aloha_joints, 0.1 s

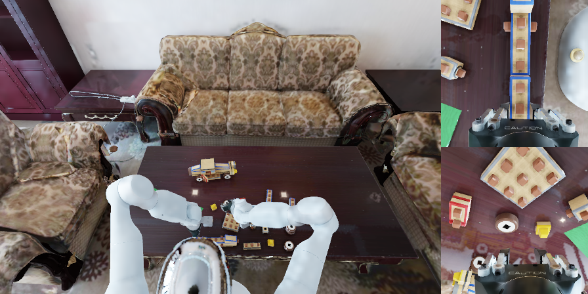R joints 30 61 -96 91 -69 3 -27, 614 -31 96, 61 34 -72, -48 88 0, 43. L joints -52 -78 124 -99 -84 28 13, 408 112 45, 0 0 -100, -100 -4 0, 31. Camera -81 -59 1262, 70 4 -71, 3 -100 -3
[-0.901, -1.361, 2.160, -1.727, -1.469, 0.492, 0.230, 0.31, 0.527, 1.061, -1.683, 1.584, -1.202, 0.056, -0.465, 0.42]

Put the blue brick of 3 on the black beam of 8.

[-0.889, -1.362, 2.162, -1.724, -1.469, 0.492, 0.221, 0.00, 0.527, 1.061, -1.683, 1.584, -1.202, 0.056, -0.465, 0.43]
